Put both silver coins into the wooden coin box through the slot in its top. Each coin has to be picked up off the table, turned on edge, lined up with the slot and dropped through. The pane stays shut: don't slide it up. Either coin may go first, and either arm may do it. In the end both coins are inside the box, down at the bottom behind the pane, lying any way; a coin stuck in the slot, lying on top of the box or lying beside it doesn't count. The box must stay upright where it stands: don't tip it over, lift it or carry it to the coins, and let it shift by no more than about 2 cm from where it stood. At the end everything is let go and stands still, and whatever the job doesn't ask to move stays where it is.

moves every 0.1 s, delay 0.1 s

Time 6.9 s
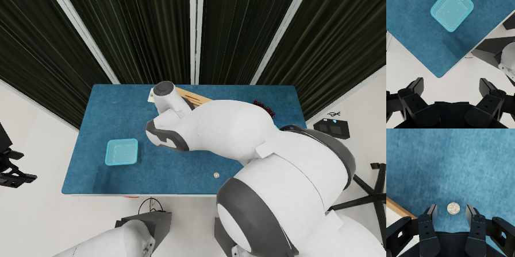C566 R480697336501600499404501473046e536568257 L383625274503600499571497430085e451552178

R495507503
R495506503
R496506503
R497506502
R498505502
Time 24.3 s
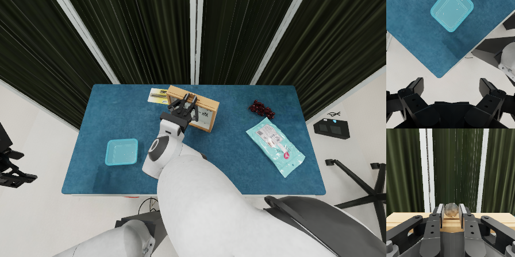C566 R501645350540500592592500460024e524556228 L383625274503600499571497430085e451552177

R501503499
hold
hold
hold
hold
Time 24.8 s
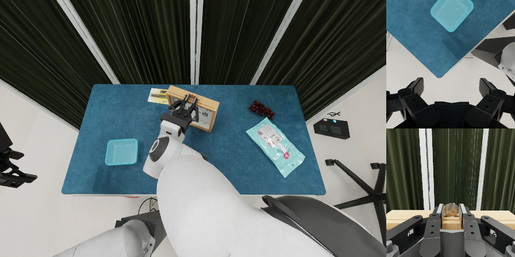C566 R501646350540500592592500460024e524557228 L383625274503600499571497430085e451552177

hold
R500499500500500500522
R500499500500500500522
R500499500500500500522
R500499500500500500515
R500499500500500500506
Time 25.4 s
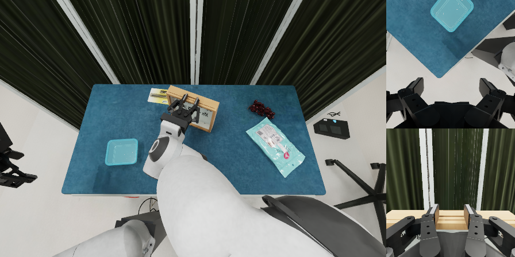C566 R501646350540500592592500460046e524557228 L383625274503600499571497430085e451552177

hold
hold
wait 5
R502488497
R503477494
R509471481497500501500
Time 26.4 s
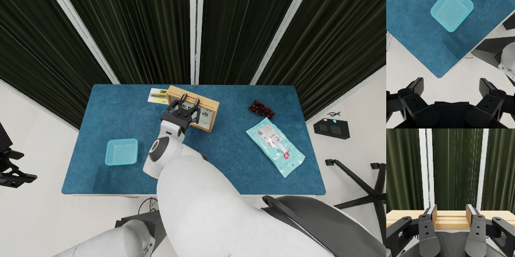C566 R501645350540500592592501460046e526555227 L383625274503600499571497430085e451552177

R515469469493500502500
R520474462491500502500
R525483454485500504500
R528492450481500505500
R524498456481499505500
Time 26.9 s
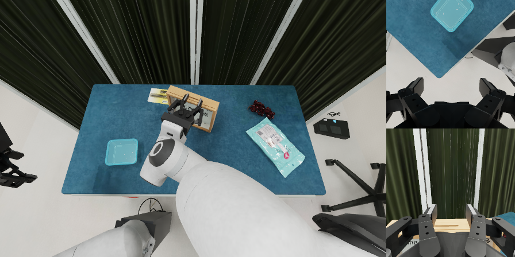C566 R505637341541509591591502459046e540548222 L383625274503600499571497430085e451552177

R523505455479498506500
R523510454478498507500
R519510460480498506500
R519513458479497507500
R520516457478497508500
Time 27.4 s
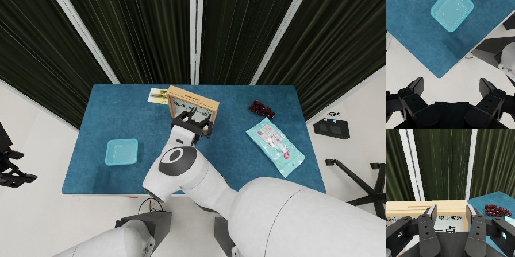C566 R512639327540532586591501458046e559543216 L383625274503600499571497430085e451552177

R518515463481497507500
R520518462480497508500
R521521461478497508500
R519520466481497507500
R519522465480497508500
